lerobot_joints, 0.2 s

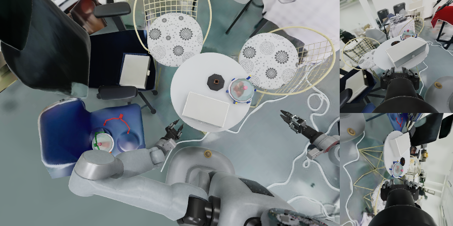R joints 24 -1 -75 120 -21 15 -16, 445 -216 195, 57 57 -59, 36 48 80, 42. L joints 92 18 9 -129 -50 -22 -32, 307 283 71, 70 -32 -64, -57 -79 -23, 34. Camera 221 327 1141, 12 2 -99, 20 -98 0
{"right_j1.pos": 24.2, "right_j2.pos": -1.2, "right_j3.pos": -74.9, "right_j4.pos": 120.3, "right_j5.pos": -21.3, "right_j6.pos": 15.1, "right_j7.pos": -15.7, "right_grip.pos": 41, "left_j1.pos": 92.4, "left_j2.pos": 17.7, "left_j3.pos": 8.9, "left_j4.pos": -129.0, "left_j5.pos": -50.3, "left_j6.pos": -22.0, "left_j7.pos": -32.1, "left_grip.pos": 34}

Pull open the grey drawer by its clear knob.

{"right_j1.pos": 22.6, "right_j2.pos": -5.8, "right_j3.pos": -76.5, "right_j4.pos": 121.3, "right_j5.pos": -22.4, "right_j6.pos": 16.7, "right_j7.pos": -9.7, "right_grip.pos": 43, "left_j1.pos": 92.7, "left_j2.pos": 15.0, "left_j3.pos": 7.1, "left_j4.pos": -129.6, "left_j5.pos": -54.0, "left_j6.pos": -21.0, "left_j7.pos": -29.8, "left_grip.pos": 39}
